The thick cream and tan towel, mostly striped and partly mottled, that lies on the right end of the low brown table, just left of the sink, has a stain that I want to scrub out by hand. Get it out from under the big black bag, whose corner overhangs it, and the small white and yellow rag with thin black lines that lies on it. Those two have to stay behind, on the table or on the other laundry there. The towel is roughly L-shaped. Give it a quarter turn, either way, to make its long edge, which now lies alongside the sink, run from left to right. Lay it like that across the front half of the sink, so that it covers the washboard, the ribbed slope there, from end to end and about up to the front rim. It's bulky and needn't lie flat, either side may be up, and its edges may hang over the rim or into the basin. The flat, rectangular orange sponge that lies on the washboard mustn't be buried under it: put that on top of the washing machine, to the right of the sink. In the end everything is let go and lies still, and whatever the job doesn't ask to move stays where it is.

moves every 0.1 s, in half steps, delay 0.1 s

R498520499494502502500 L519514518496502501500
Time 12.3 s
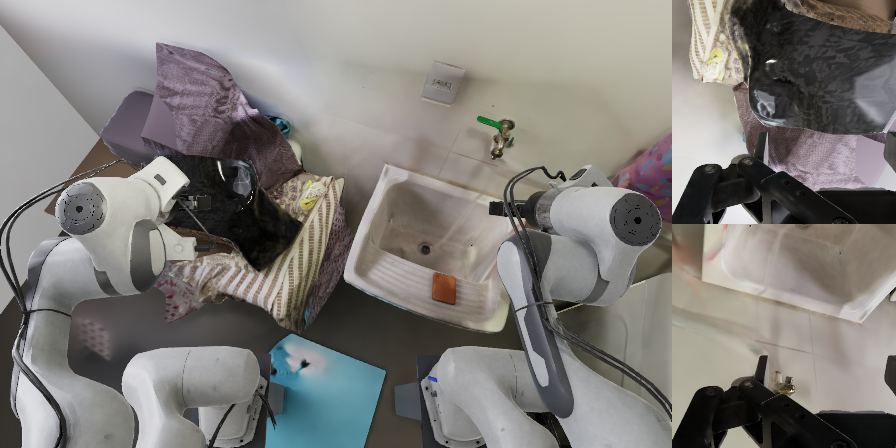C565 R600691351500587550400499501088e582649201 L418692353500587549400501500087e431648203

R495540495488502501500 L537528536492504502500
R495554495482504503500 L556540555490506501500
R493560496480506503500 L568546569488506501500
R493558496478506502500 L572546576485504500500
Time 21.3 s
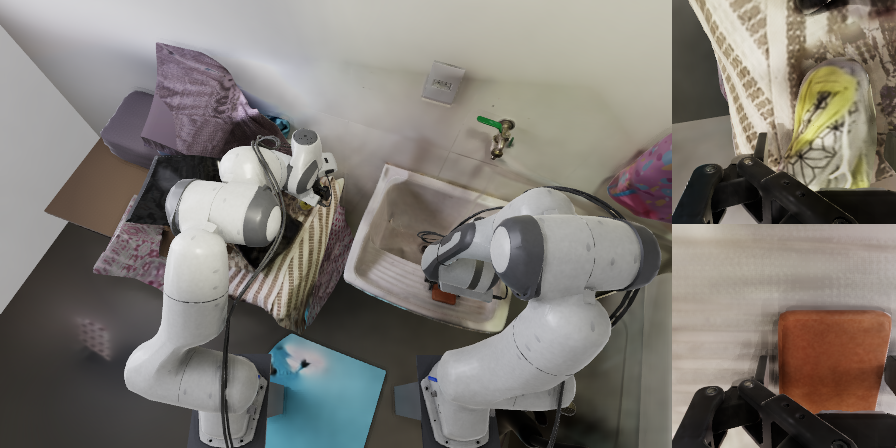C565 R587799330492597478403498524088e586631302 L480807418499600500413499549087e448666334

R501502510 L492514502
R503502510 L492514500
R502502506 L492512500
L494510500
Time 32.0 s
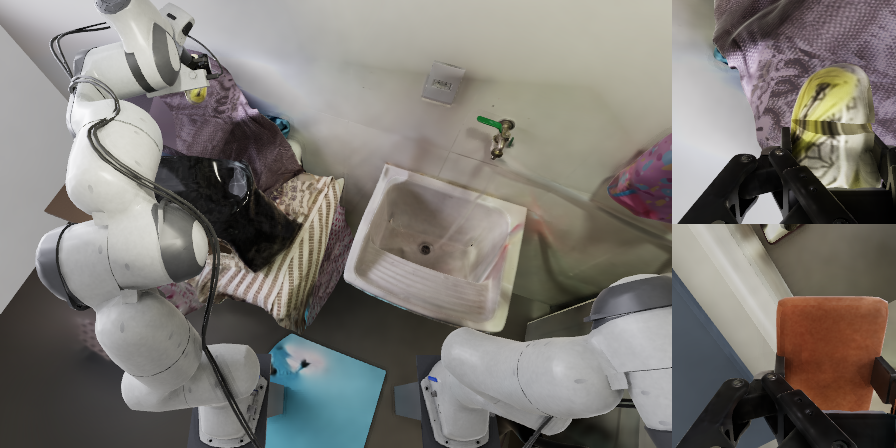C565 R709740281498600501439498579064e604624264 L408694443505593537402511485055e426631301

R596486458497502497490 L454502560502494491490
R596488458497504497490 L453506562502494491490
R605490451 L447508566504494491490
R608504446497504497490 L453526571504494491490
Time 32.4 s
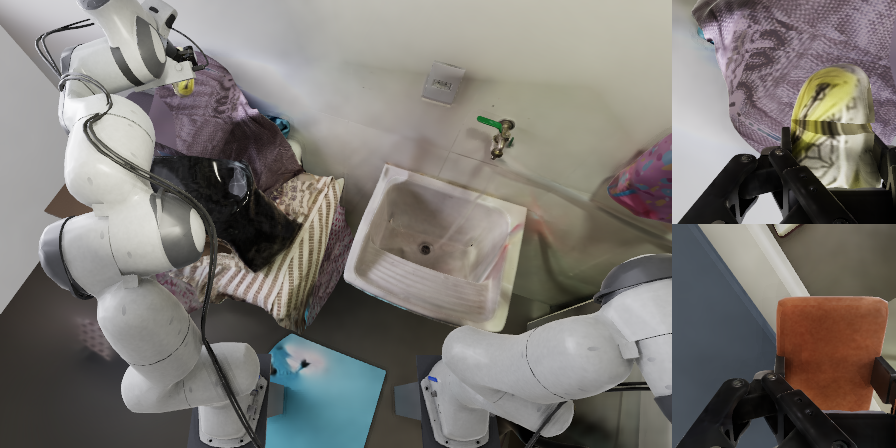C565 R720740275499600501441499581064e611626272 L399693449505592540403513481055e423634306

R606516447 L464544574502496491490
R592520459498502499490 L479548568502498493490
R581528470 L498552563502498493490
R569530479 L509548558
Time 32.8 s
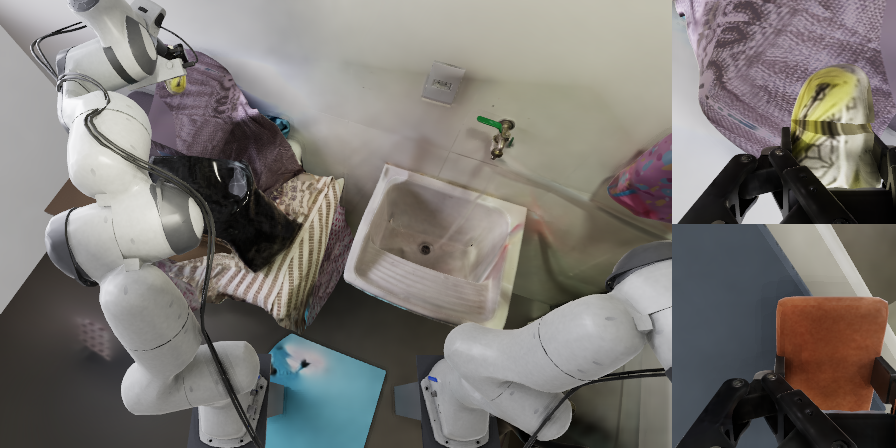C565 R731743267499600500444500583064e621632279 L392699455506591540404516478055e421639313

R560528486 L515542550
R553522488 L518536545
R545508492503496497490 L521526538
R542502495503496495490 L520522536
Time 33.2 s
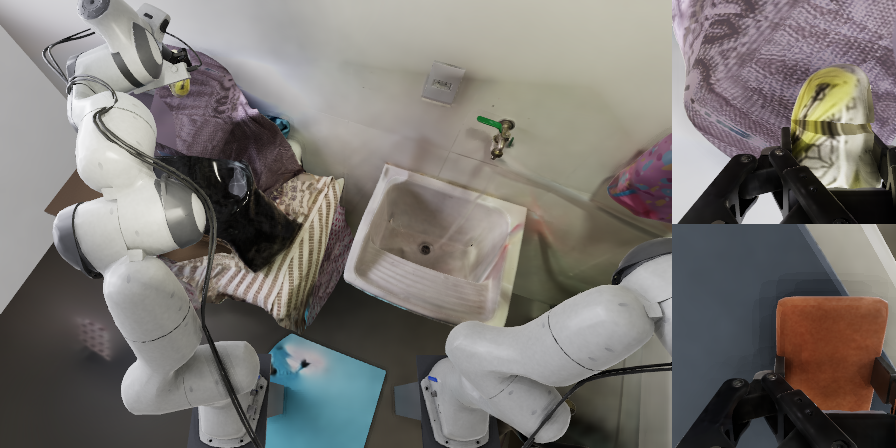C565 R735750264498600498444500583064e628637283 L392705459506591540404516478055e420642316

R539498498505496495490 L520518534
R539498498505496495490 L520518534
R539500498505496495490 L520520534
R538502496503498495490 L520522534
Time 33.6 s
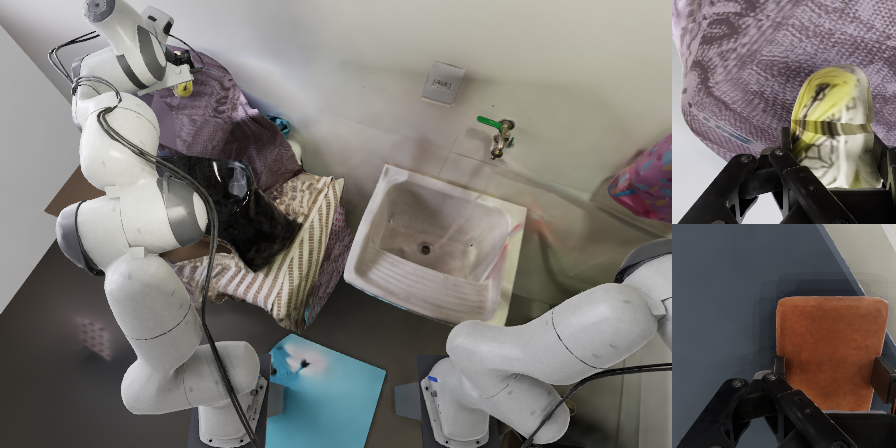C565 R737752263498600498444500583065e630639284 L392707460506591540404516478055e420643317

R538506494503498495490 L520522534
R536504495 L519518532
R532502496 L518516530
R530502496 L520514528
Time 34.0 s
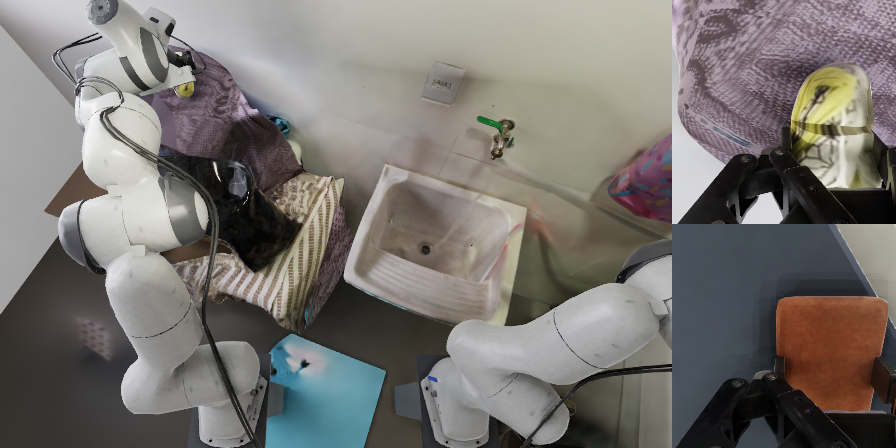C565 R738752263498600499444499583065e631639284 L393709461506591541404516478055e420644318

R529502499 L519514526
R529500499 L519512526
R529500499 L519512526
R526500497 L518512522
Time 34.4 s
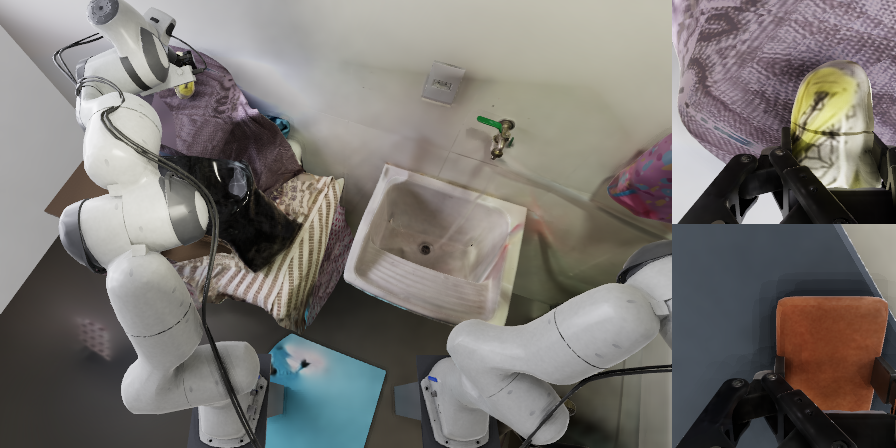C565 R739752263498600500444499583065e632640283 L393709462506591541404517478055e420644319

R518502499 L513508517
R510502499 L511508511
R504500501 L510508508
L509508504
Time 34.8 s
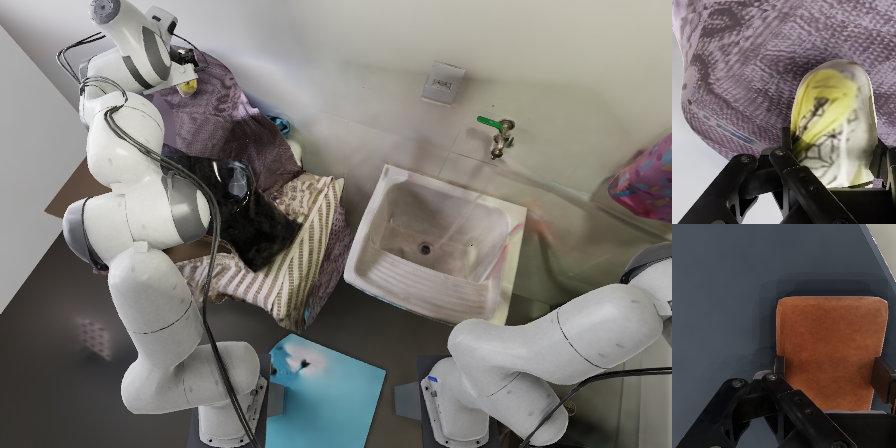C565 R742753262499600500443500582065e634641283 L394709464507590542404518478055e420646320

L506508500
L506508498
L505508497
L505508497
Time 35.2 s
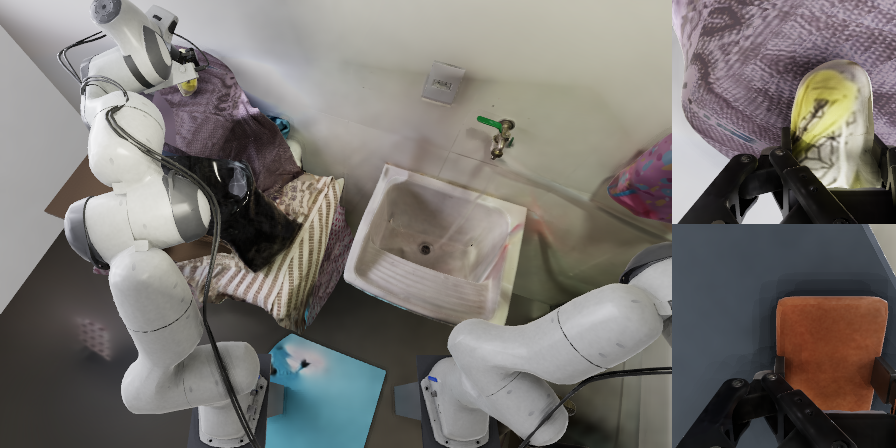C565 R742753262500600500443500582065e634641283 L394709465507590542404518478055e420647321

L505508495
L505510495
L505510495
L505510495
L505510495
R498488501500500500524 L504502491498500501532
R498478501500500500524 L501496489498500501532
R491450506500500500524 L500484484496500501532
R487422512500500500516 L492470479498500501526
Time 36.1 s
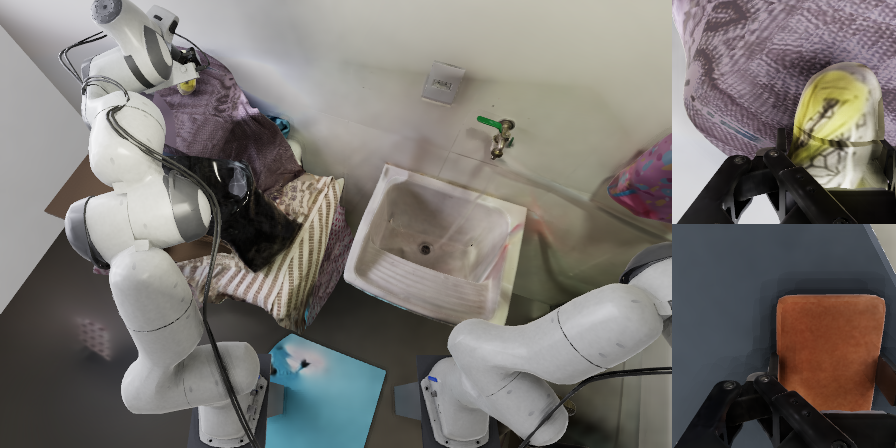C565 R742753262500600500443500582072e634641283 L395709465508590542404518478061e420647321

R468402521500498500506 L482454472498500501517
R450394528 L476444465496498501508
R433394535501500504500 L472440458
R410422541502498506500 L471432448
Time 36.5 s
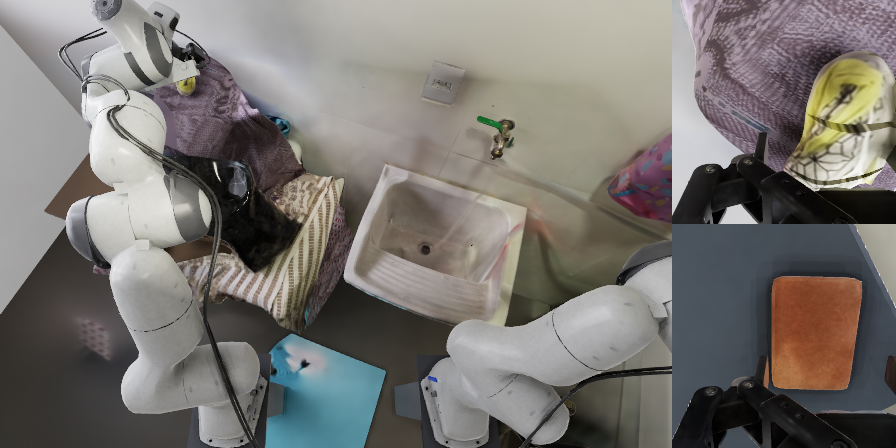C565 R743742266502600499441502581088e629637282 L396707466508590543404519479087e420647321

R392452546502494508500 L470428442
R380474547502492508500 L470424436
R397488534502494506500 L474438441
R399494533503494503500 L482448434494498502500
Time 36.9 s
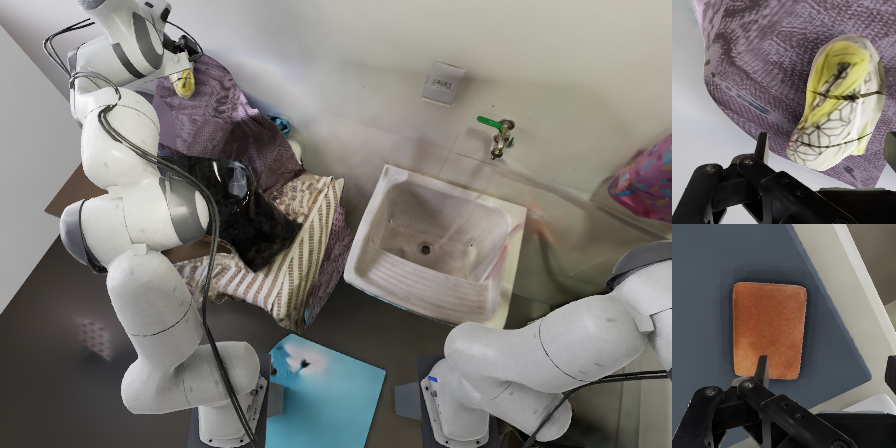C565 R733735273501600499437501578088e619631278 L394699463508590543404519479087e420644319

R401496533502494501500 L491458428492496502500
R394498539502492501500 L497462418490496503500
R409498533504494501500 L495470421491496505500
R407498538504492501500 L503476412491494505500
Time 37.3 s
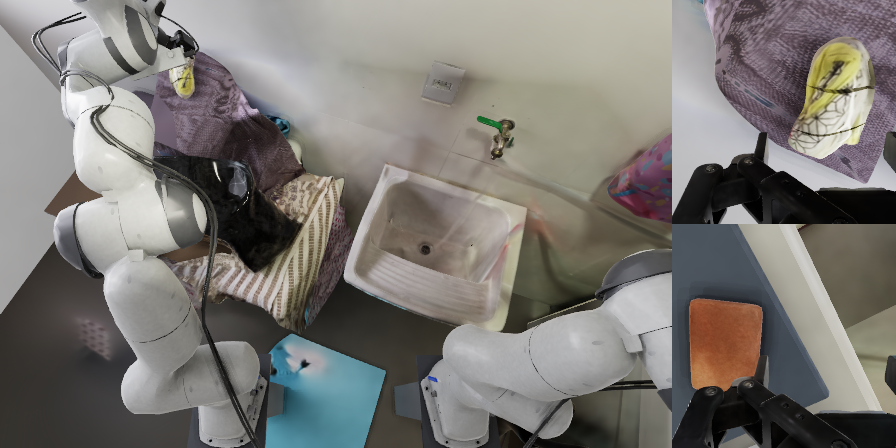C565 R722736278499600499433500575088e611626272 L395694460509590543404519479087e421641315

R405498538504492501500 L509482404489494507500
R398500544502490499500 L514484397489492507500
R413498538504492499500 L506486407489492507500
R411498540504492499500 L508492407492492508500
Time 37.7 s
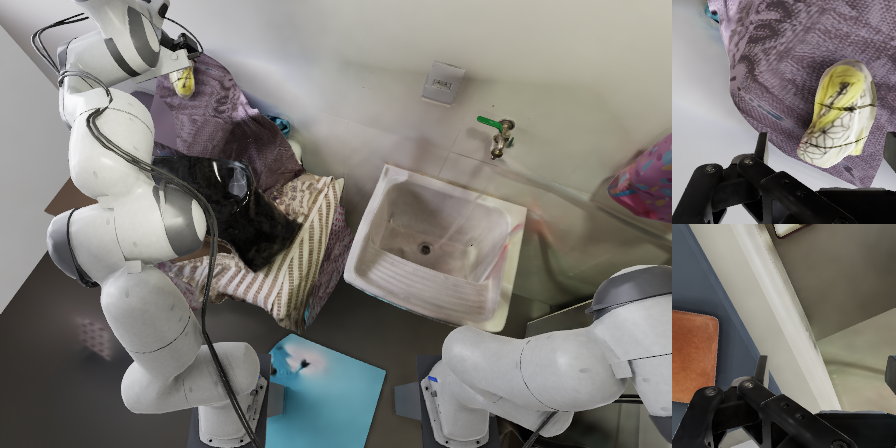C565 R711737284498600499429499571088e604624265 L399692454509591541404519478087e422637310

R407498539504492499500 L509498404492492508500
R400500543504490499500 L515504403492492508500
R416498535504492499500 L510502413494492508500
R415498537504492499500 L510502413494492510500
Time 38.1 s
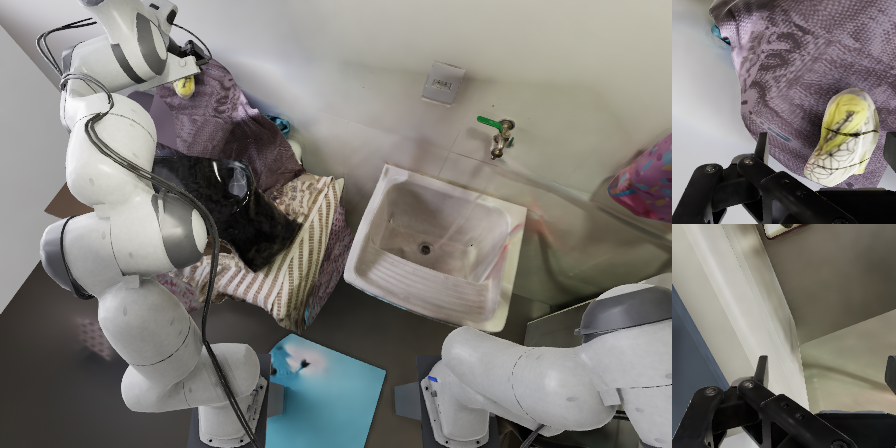C565 R701738291498600500426498567088e598622259 L404692447508592538405518476087e425633305

R410498537502492499500 L511502410494492510500
R404500542502490499500 L516504405492492510500
R418500534501492498500 L510500414494492508500
R418500534501492498500 L510500414496492509500
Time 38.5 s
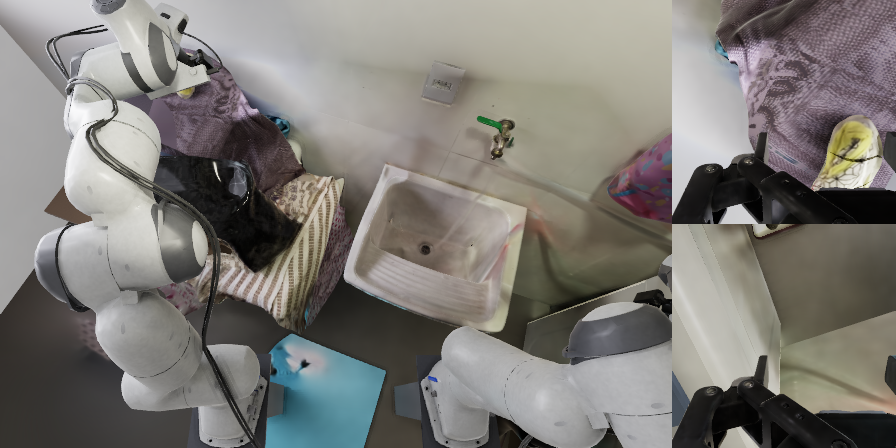C565 R690738297497600501422497562088e593622253 L409694441506593535405516474087e427630299

R414502534501490498500 L512500414496492509500
R405502540502490499500 L517504408496492509500
R421502531501492498500 L511502418496492507500
R420502532501492498500 L513502416496492507500
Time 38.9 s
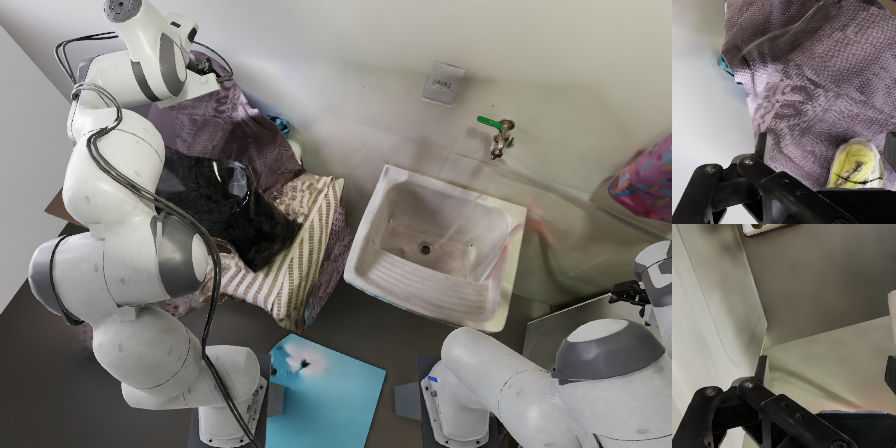C565 R680739304496600502418496558088e589623249 L414696434504594533405514472087e428627294

R418502533501492498500 L514502413496492509500
R408502537501490498500 L519504410496492509500
R425502528499492498500 L514500420498494509500
R421502530499492498500 L514500420498494509500
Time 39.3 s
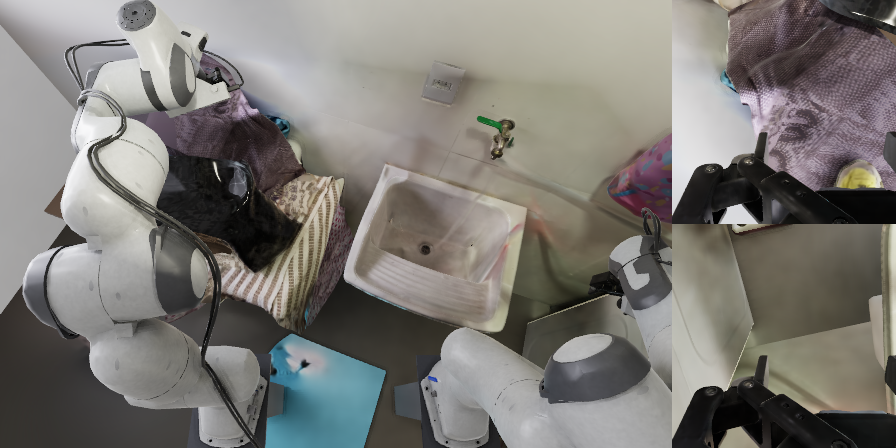C565 R669740310496600502415495553088e585623245 L419697428502595531406512469087e430625288

R420502532501490498500 L513502418496494509500
R410504537501490498500 L516504413496494509500
R425502528501492498500 L510502423498494509500
R423502531501492498500 L512504420498494509500
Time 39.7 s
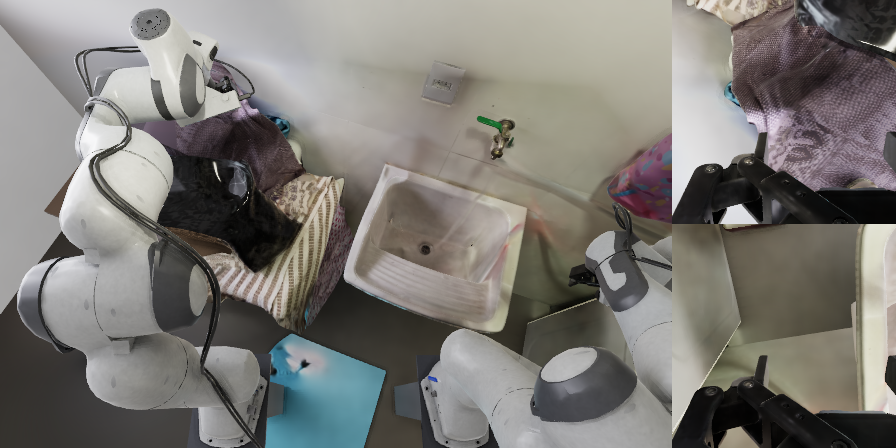C565 R659741316496600502412495548088e583624242 L424698422501596529406511468087e431624283

R420502534501492498500 L511504418496492509500
R411504538502490499500 L516506413496492509500
R423504531502494499500 L508504423498494509500
R420504534502494499500 L510504421498494509500
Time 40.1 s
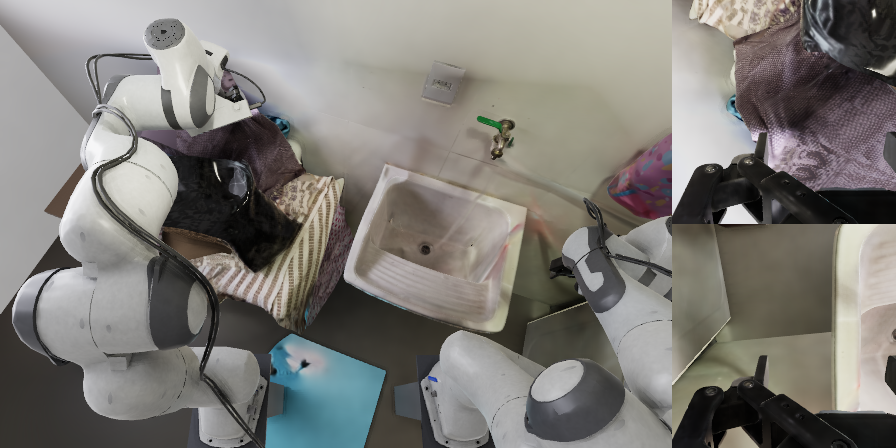C565 R649742322496600501409496542088e581625239 L430700415500596527406509466087e432623279

R418504534502494501500 L509506419497494511500
R408504541502492501500 L514510413497494511500
R424504533502494501500 L508506423497494511500
R422504533502494501500 L508510421496494509500
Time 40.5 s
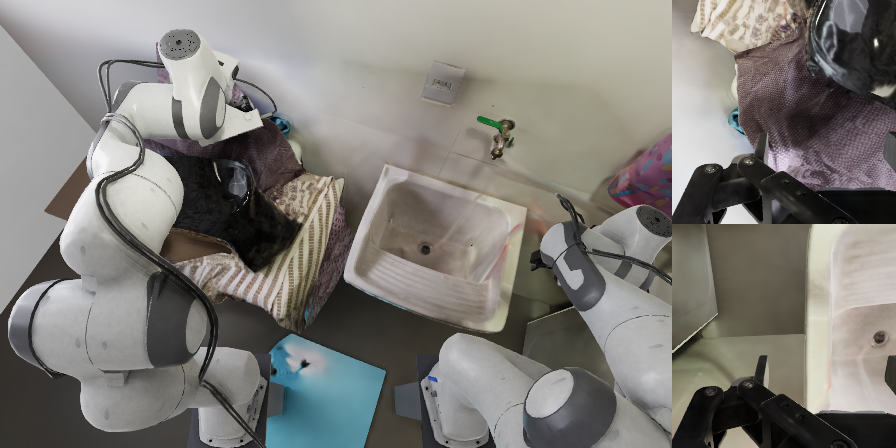C565 R639743328496600501407496537088e581625238 L435702409498597525407507465087e432622274

R420504534502492501500 L505512420496494509500
R411506538502490501500 L508516415496494509500
R425504530502494499500 L502512423496494509500
R423506531502494499500 L504514422497494511500
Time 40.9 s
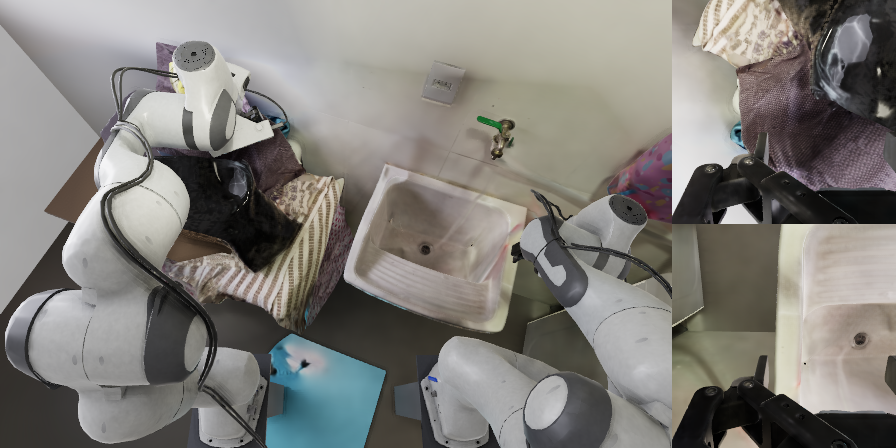C565 R629744334495600502405495531088e582625239 L440705403497597523407506463087e433621270

R422506533502494501500 L504516422497494511500
R413508538501492502500 L507520417497494511500
R429508529501494502500 L499516428498494509500
R430512531500494500500 L499518426499494511500
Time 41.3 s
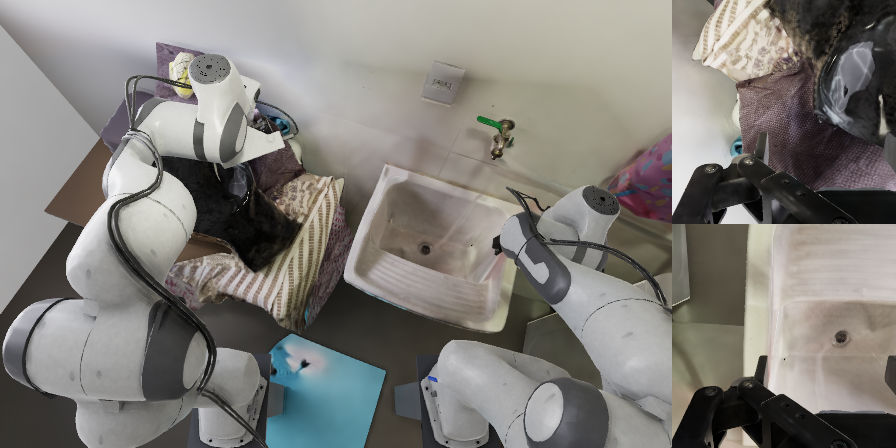C565 R618744340495600503404495526088e583625239 L445708397496598521408504462087e434621266

R427514536498492501500 L499520426499494511500
R418516541499492502500 L502526423499494511500
R432514533498494501500 L498520432499496511500
R434514539498494501500 L497522435501496510500
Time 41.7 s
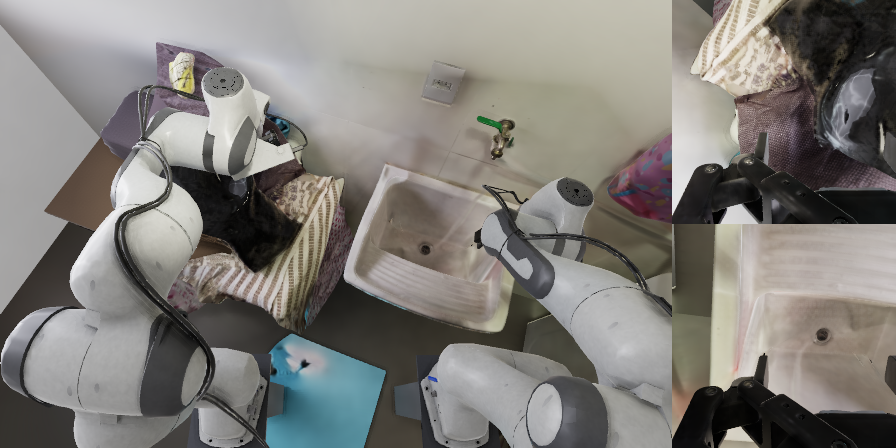C565 R607746346495600504402494520088e584624242 L449712391495598518408503461087e434621263

R433512543498492501500 L495526435501496510500
R423512552498492501500 L498532432501496510500
R437510542496494501500 L493526442501496510500
R435512544496494501500 L493528442503496510500
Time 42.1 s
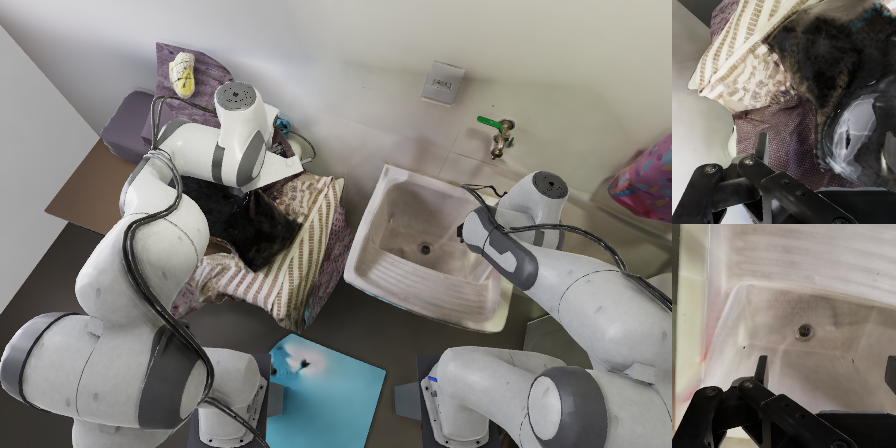C565 R597747352494600505401494514088e585623247 L453717385494599515408501460087e435621261

R434514549496492501500 L493532444503496510500
R426514555498492501500 L496538439503496510500
R438512546496494501500 L492530446503498510500
R434514547496494501500 L492532446503498510500
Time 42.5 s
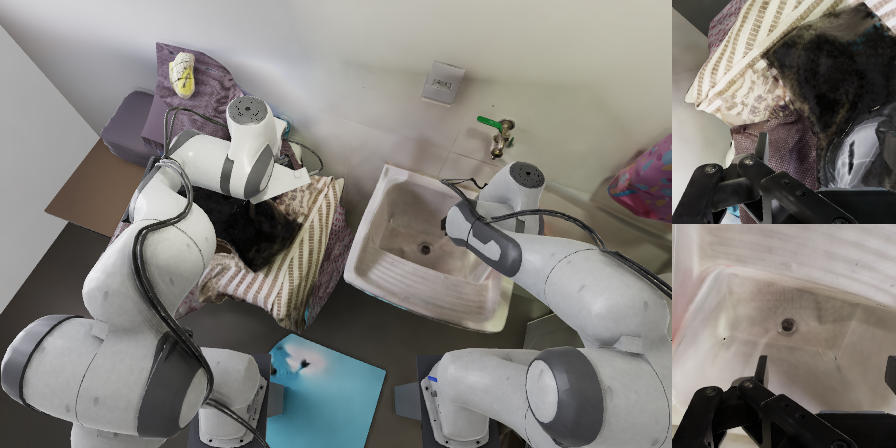C565 R588749358494600505401493508088e586622254 L457722379493599513409499459087e435621260

R432516549496492501500 L492534446503498510500
R424516556498490501500 L493538444503498510500
R438514546498494501500 L489530451503498510500
R434516549498494501500 L487534452504498507500
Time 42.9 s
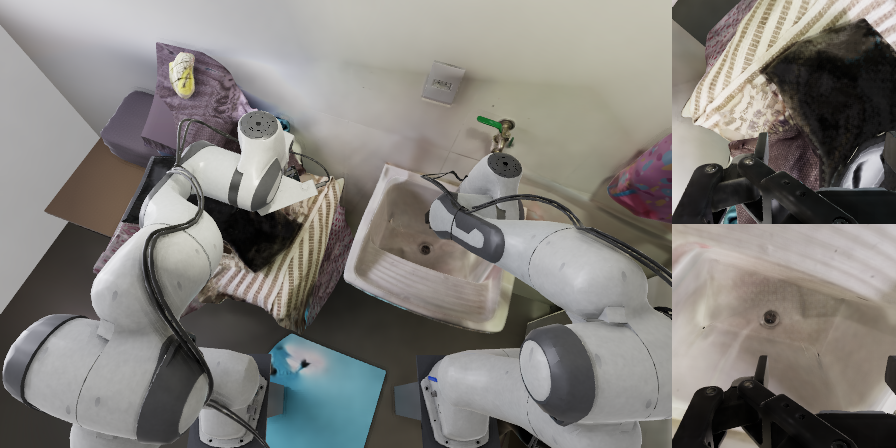C565 R578751365493600505400493502088e585621262 L460728375492599511409498459087e436621259

R433516551498492501500 L487538452504498507500
R424518558498492501500 L488544449502498508500
R438514548498494501500 L488536454502498508500
R434518549496494501500 L488538456502498508500
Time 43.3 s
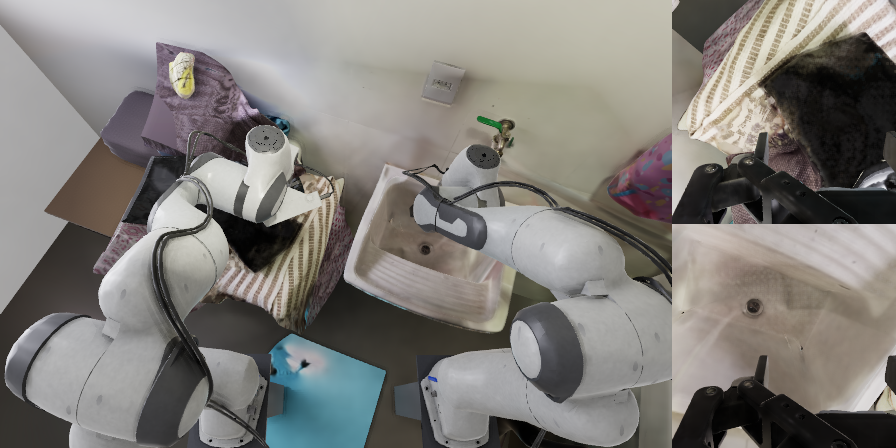C565 R568752371492600505400493496088e583622271 L462734370492599510409497459087e436621259

R434518553498492501500 L491542457504498507500
R425518560499490502500 L492550456502498508500
R438516548499494502500 L490542461502498508500
R437518550498494501500 L490546463502498508500
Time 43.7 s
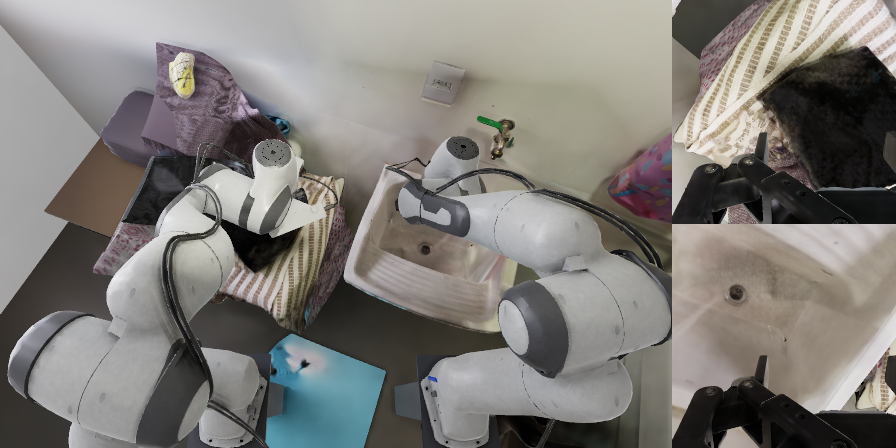C565 R559755378492600505401492490088e581623279 L464740366491599509409496458087e437621259

R434518553498492501500 L490550463502500508500
R425518561498490501500 L492556461502500508500
R439516552498492501500 L489546466502500508500
R438518554500492500500 L489546466502500508500
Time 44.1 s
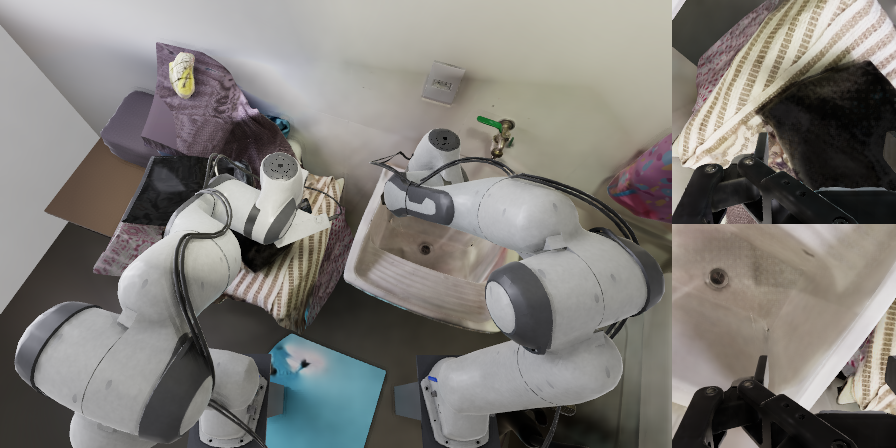C565 R549757385490599505402491485088e579625287 L466748362491599508409495458087e438621261

R436520556500490500500 L489548466502500508500
R429520560499488498500 L492554461502500506500
R443516550499490498500 L489544466502500506500
R442518553499490498500 L487546466502500506500
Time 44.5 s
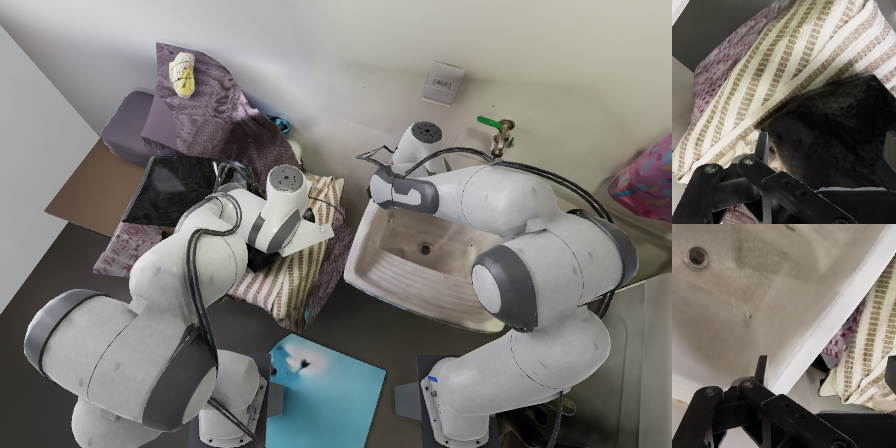C565 R540759392488599505403490480088e576629295 L468755358490599506409494458087e439621265

R443520557499488496500 L487550468502500508500
R434520563501486496500 L489556468502500508500
R448516551499488496500 L486546471502500506500
R446518552499488496500 L484550473
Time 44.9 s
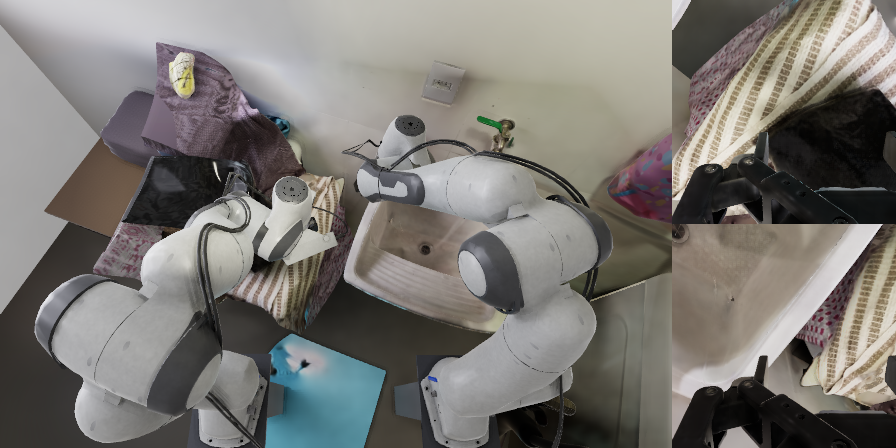C565 R530762399487599506404489474088e573633303 L470762355490599505410493458087e440622269

R444520554498488494500 L481552476502500506500
R436520561498486494500 L481558474502500506500
R449516549498488494500 L481548476502500506500
R448524551497488495500 L480552479
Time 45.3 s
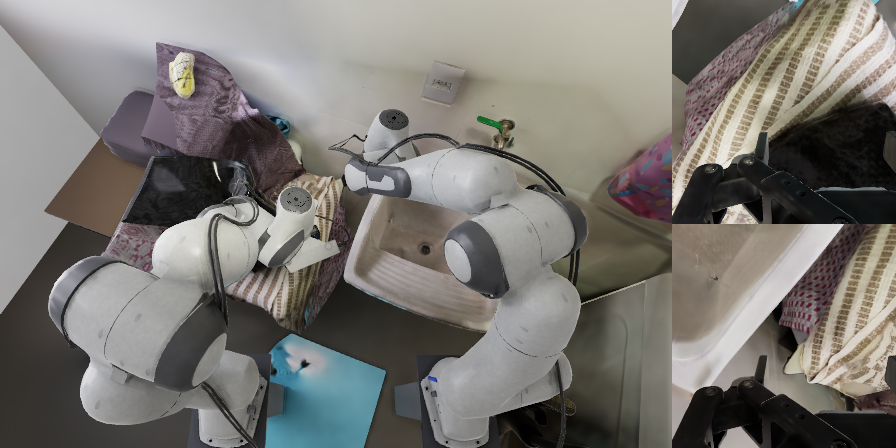C565 R521764407486599507406488469088e569638310 L471769353489599504410492458087e440623276

R448530553497488495500 L480554480
R441534559498486494500 L478560481
R453530550498488494500 L480550480
R455540547498488494500 L479552483
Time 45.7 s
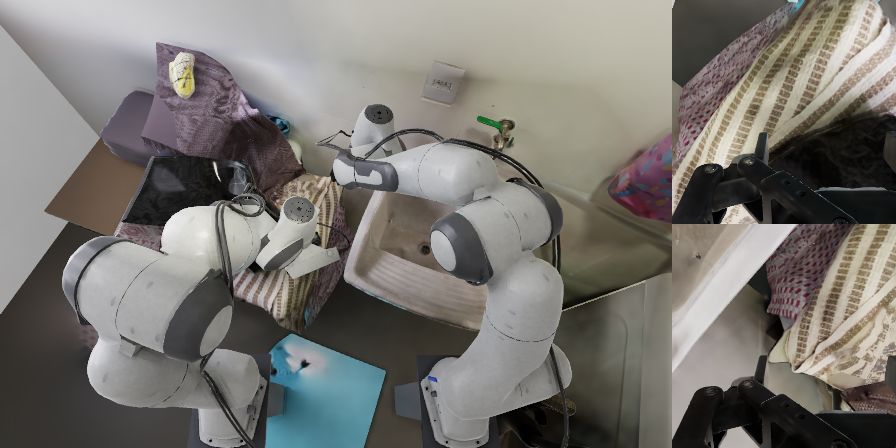C565 R512768413485599506407488464088e566645317 L471778351488599505410491458087e441625284

R457550547498490492500 L477554490501502502500
R454558552498490492500 L474560495
R464548543498490492500 L475548499
R470558541498492492500 L477548500
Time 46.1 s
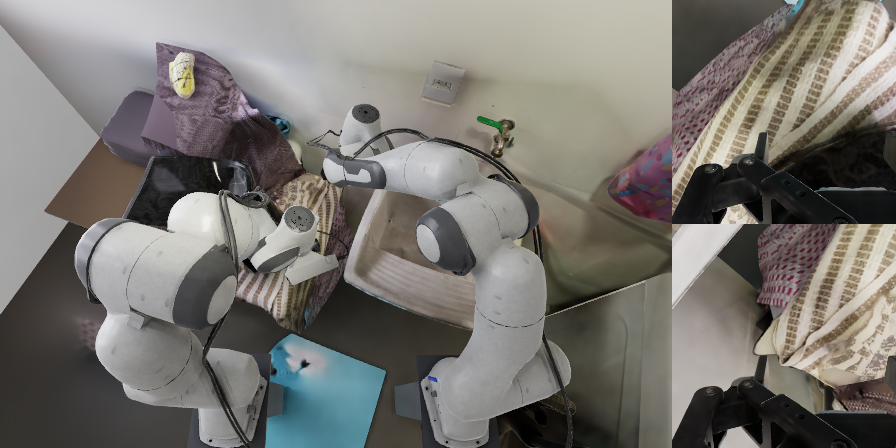C565 R506774418484599506409488461088e563652322 L470785350488599504410491458087e440627292

R475564538498494492500 L481544499
R481564536498496492500 L483540498
R484560533498496492500 L485536498
R491542527500496492500 L487524497
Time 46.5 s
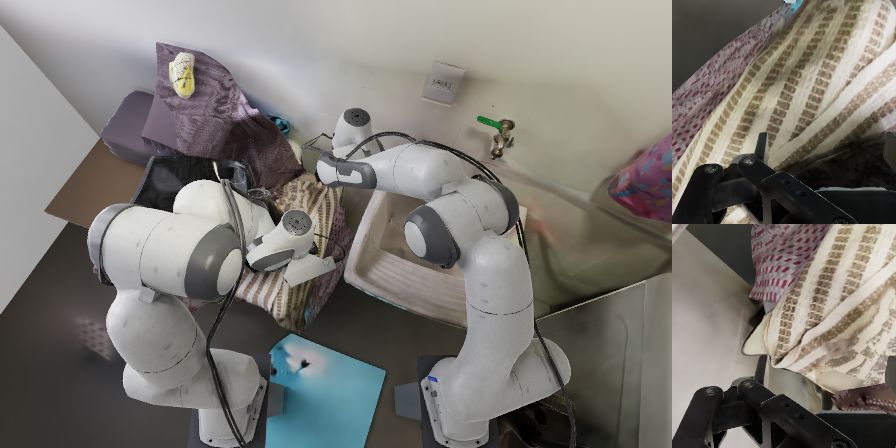C565 R500785423484599505409487460088e559662329 L468793350488599504410491458087e440632302

R492534525500496492500 L487520497
R496526522500496492500 L487516497
R497522519500496492500 L487512497
R498520517500496492500 L486510495
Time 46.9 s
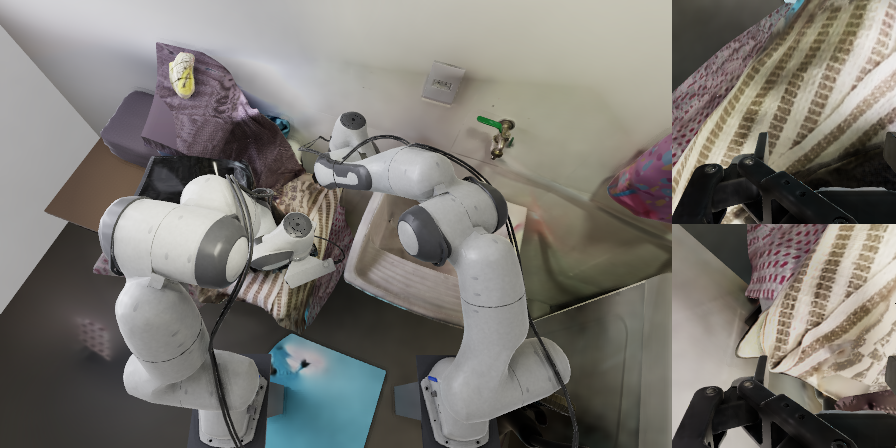C565 R498791425483598505409487460088e557668331 L468797350488599503410491458087e441635307

R500518516500496492500 L486508495
R502518514501496489500 L486506495
R502516514501496489500 L486506495
R501516512499496490500 L486504495
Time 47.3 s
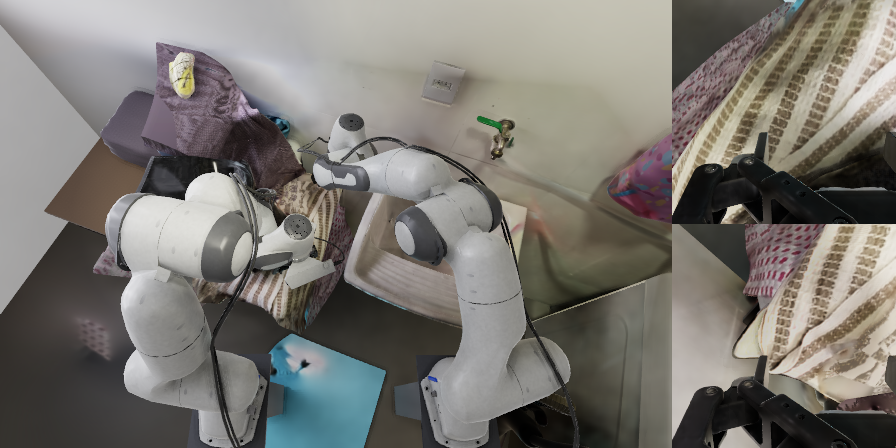C565 R497794427483598505410486460088e557672333 L468800350488599503410490458087e442636309

R503512512500498492500 L486502495
R507506511500498492500 L486496495
R508502508499498490500 L488492495
R508498508499498490500 L488490495
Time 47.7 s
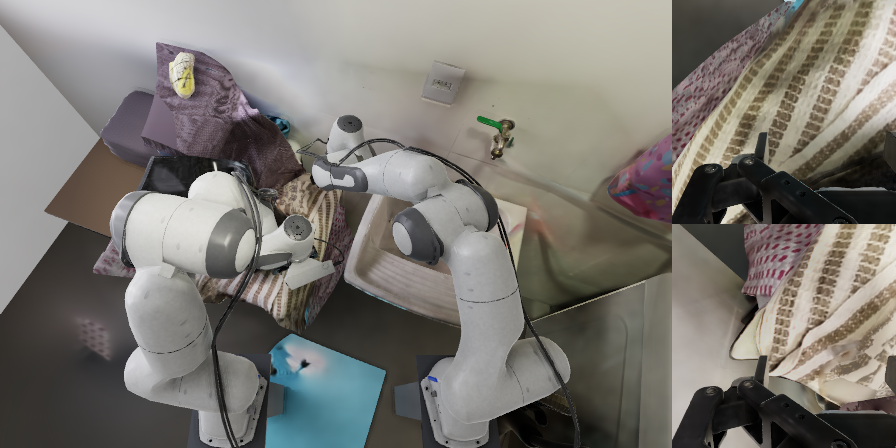C565 R496796427483598505410486459088e556674333 L468802350488599503410490458087e443638311

R510496506499498490500 L488490495
R510496506499498490500 L488490495
R507496504500498492500 L488488495
R505498503 L492488494
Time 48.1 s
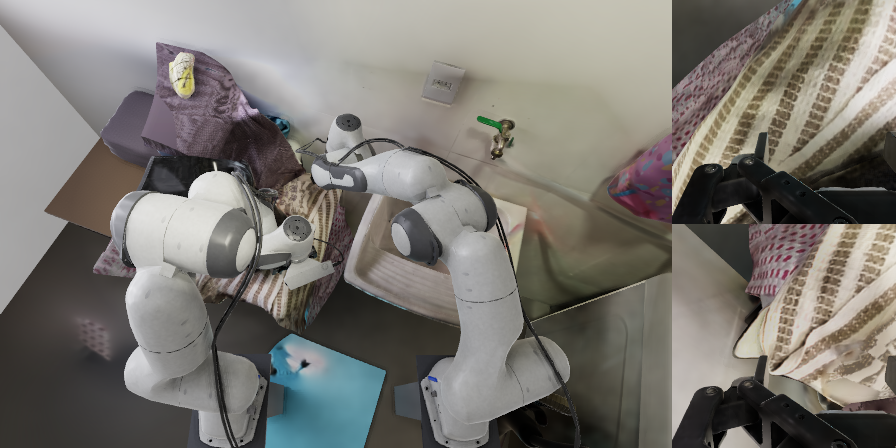C565 R497796428485599505410488458088e555674333 L467802351488599504410490458087e443638311

L494488491
L496488493
L497490495
L498492499
